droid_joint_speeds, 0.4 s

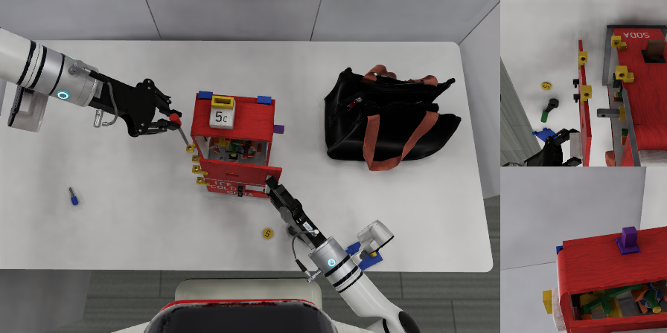R joints -39 127 -110 -77 125 57 -44, 284 -53 168, 79 62 -5, -8 3 -100, 50. L joints -52 -87 74 55 -86 -108 -105, 375 117 306, -7 -70 -71, 100 -10 0, 14. Camera 147 -11 866, 25 0 -97, -1 -100 0

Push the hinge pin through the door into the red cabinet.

[0.16, -0.05, -0.13, 0.16, 0.26, -0.06, -0.31, 0.89, 0.00, 0.00, 0.00, 0.00, 0.00, 0.00, 0.00, 1.00]
